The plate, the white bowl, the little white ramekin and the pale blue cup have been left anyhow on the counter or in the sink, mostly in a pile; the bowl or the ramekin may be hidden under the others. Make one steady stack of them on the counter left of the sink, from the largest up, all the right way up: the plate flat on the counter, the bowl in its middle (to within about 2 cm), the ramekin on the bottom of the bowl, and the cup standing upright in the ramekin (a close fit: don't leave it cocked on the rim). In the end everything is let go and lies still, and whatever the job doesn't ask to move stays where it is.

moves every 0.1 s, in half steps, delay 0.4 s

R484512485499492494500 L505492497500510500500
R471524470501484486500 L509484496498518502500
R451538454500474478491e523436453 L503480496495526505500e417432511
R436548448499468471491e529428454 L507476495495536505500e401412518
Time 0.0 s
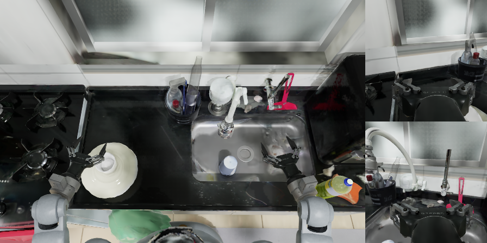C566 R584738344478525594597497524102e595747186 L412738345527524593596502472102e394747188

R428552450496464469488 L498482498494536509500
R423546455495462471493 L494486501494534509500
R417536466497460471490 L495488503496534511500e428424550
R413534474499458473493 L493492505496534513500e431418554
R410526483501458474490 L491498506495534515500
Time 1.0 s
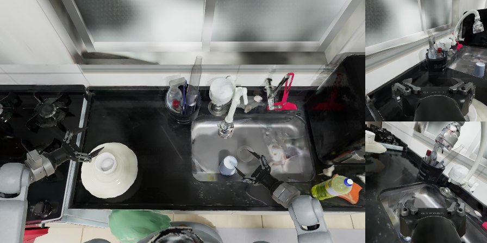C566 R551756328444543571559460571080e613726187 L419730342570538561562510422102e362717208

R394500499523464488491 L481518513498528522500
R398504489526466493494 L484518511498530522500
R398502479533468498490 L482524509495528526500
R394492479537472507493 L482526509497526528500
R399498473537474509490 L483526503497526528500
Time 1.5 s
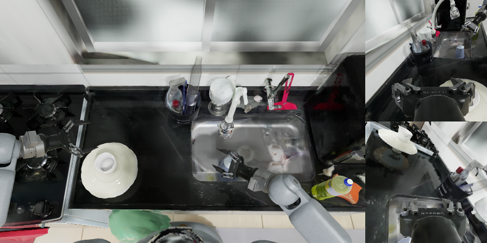C566 R524756330430548553522444580066e631714216 L416732344577553537533517407102e353701227

R403502474537476509493 L484528499495524530500
R405508474537476509491 L488526490492520533500
R405510472537476509494 L491526480492518535500
R409516477537476507500 L498518465490510535500
R409518477536476505500 L505512452488502534500
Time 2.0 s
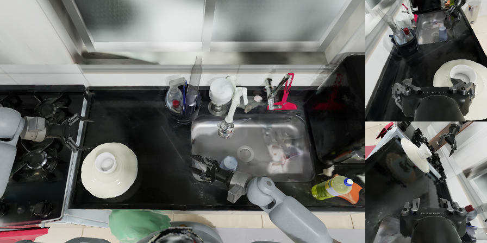C566 R498756324417532546502419559053e627729227 L412739344568572515502519402102e353687243

R410524483536474503500 L515502440488496530500
R409526485536472503500 L523496431489490528500
R422528492530476501500 L520494437491486525500
R434526494525478498500 L519492442492488519500
R453518500519484497500e478512555 L514494458494490511500
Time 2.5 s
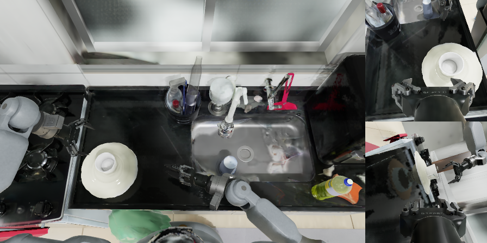C566 R474759317407513534496403525046e612750231 L410744336543590503491507401102e354680249

R469512502513488498500e493500552 L510494469497492508500
R486510501506494499500 L505498483e504482491
R496504501 L503498494e503486496
hold
hold
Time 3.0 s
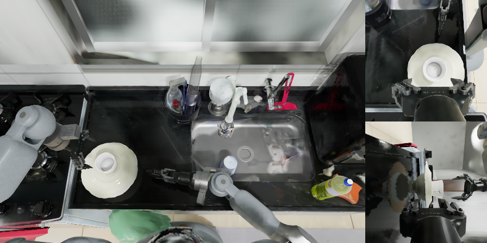C566 R456764315402507516493400499046e601760242 L414742322526596500503499400102e354671244

hold
L511516496
L522530492
L525548488
L522558490e507472505
L518554491e511460508
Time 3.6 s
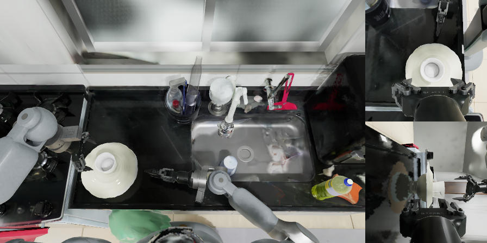C566 R456765315401506516493400498046e600760245 L414742322526597500503499400102e355669244

L509544496
L507534497
L507524495
L504510499500502500460e509472504
L502502498500502500460e510472502
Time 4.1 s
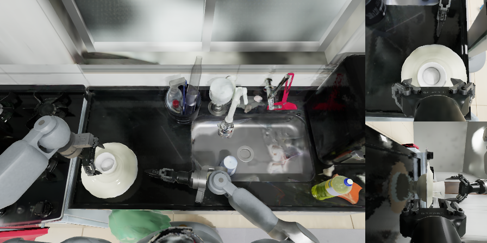C566 R456765315401506516493400498046e600760245 L420755321526597500504499400102e356665245

L496500499500500502460
L500502500500500500460
L500502500500500500460
L500502500500500500460
hold
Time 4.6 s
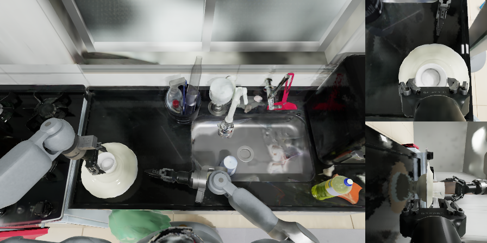C566 R456765315401506516493400498046e600760245 L420758320526597500503499400081e357662247

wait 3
L500486500
L500472500
L498450502
Re515486519 L495438505e521442486
R488506500499500504500e506492521 L488432508e526428480
R477514502501500506500 L475434505
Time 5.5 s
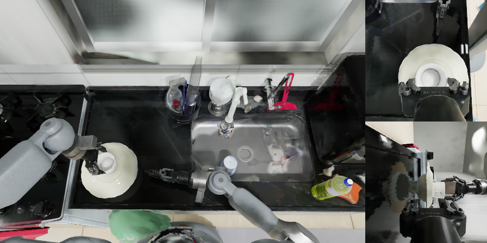C566 R456765315401506516493400498046e600760245 L420757320526597499502498400082e358661246

R459514503501500506500 L475432504
R448508507 L475430505e525448474
R448502509 L477438506e533438476
R455500510 L475448505
R468500508e485502526 L484464501
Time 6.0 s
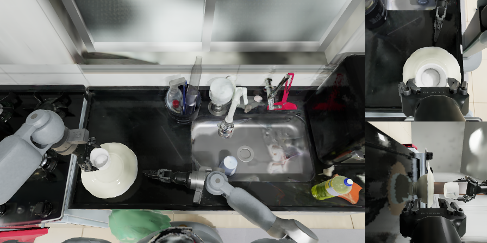C566 R452766314401503515496400498046e599760248 L418742320525597499502498400082e361651242

R479500506e494498523 L489472504e525462488
R489498502500500502460 L496484501e524466492
R496498501500502502460 L493492503
R500500502500502500468 L498496502
R500500500500500500487 L500496502
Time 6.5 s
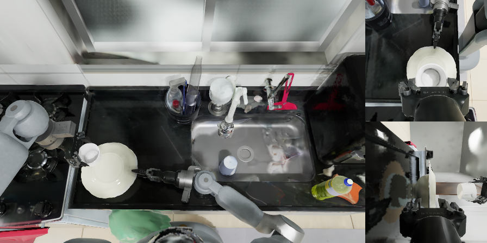C566 R441767316401503515497400498046e591765252 L414729320526597499502498400082e366642238

R500502500500500500494 L500496502
R500502500500500500494
R502504500500500500494
hold
hold
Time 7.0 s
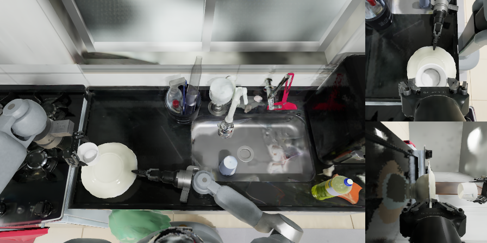C566 R440767316401501516498400498008e590765253 L413728320525597499503499400082e369638237

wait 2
R502488500501500504494
R502474500501500508494
R504452501502500513494
R506436499503500515495
R511428498502500511500
